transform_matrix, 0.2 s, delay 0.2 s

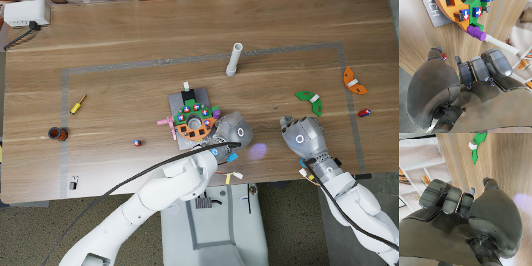R 458 -279 123, 49 -43 -76, -85 -40 -33, 30, tips -56 -140 236, -54 -178 234, -27 -142 136, -6 -143 132, 16 -145 128. L 449 -81 119, 22 10 -97, 71 -70 8, 39, tips -50 145 227, -50 195 228, -21 153 128, -1 156 123, 20 157 118. Camera 347 29 888, 16 -2 -99, -11 -99 0
right matrix: 0.162 -0.854 0.494 0.458 -0.810 -0.401 -0.427 -0.279 0.563 -0.331 -0.757 0.123; gripper: 0.030; thumb: -0.056 -0.140 0.236; index: -0.054 -0.178 0.234; middle: -0.027 -0.142 0.136; ring: -0.006 -0.143 0.132; little: 0.016 -0.145 0.128
left matrix: 0.674 0.706 0.215 0.449 0.704 -0.703 0.103 -0.081 0.224 0.082 -0.971 0.119; gripper: 0.039; thumb: -0.050 0.145 0.227; index: -0.050 0.195 0.228; middle: -0.021 0.153 0.128; ring: -0.001 0.156 0.123; little: 0.020 0.157 0.118

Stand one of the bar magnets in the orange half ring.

right matrix: 0.073 -0.893 0.444 0.471 -0.882 -0.266 -0.389 -0.333 0.466 -0.363 -0.807 0.126; gripper: 0.033
left matrix: 0.708 0.672 0.217 0.438 0.663 -0.738 0.122 -0.132 0.242 0.058 -0.969 0.098; gripper: 0.038
